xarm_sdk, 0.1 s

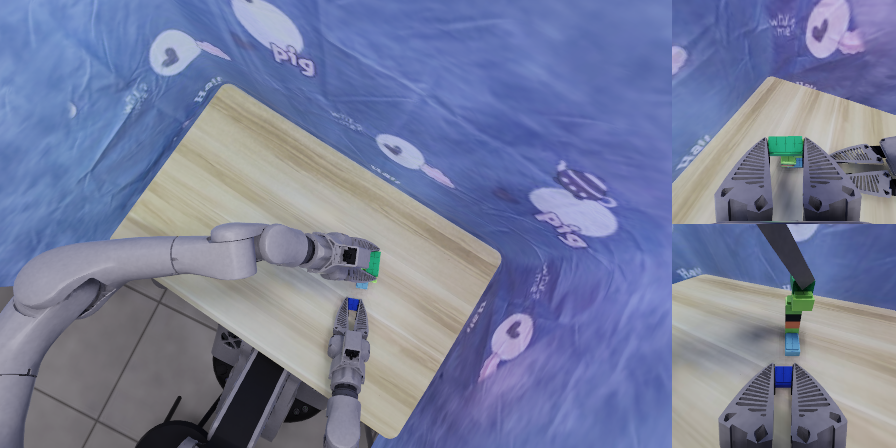R 432 -138 26, 69 21 -69, 29 -96 0, 30. L 549 -128 143, 19 -60 -78, -95 -31 1, 61. Camera 498 -51 1012, 11 5 -99, 43 -90 0
right.set_servo_cartesian([432.3, -138.0, 25.8, -179.9, -46.5, 16.7])
right.set_gripper_position(211)
left.set_servo_cartesian([549.0, -127.9, 143.2, 179.2, -39.1, -71.4])
left.set_gripper_position(433)

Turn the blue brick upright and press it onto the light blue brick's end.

right.set_servo_cartesian([429.6, -139.3, 30.8, -179.8, -45.9, 16.6])
right.set_gripper_position(165)
left.set_servo_cartesian([548.9, -127.7, 143.4, 179.1, -39.1, -71.3])
left.set_gripper_position(390)
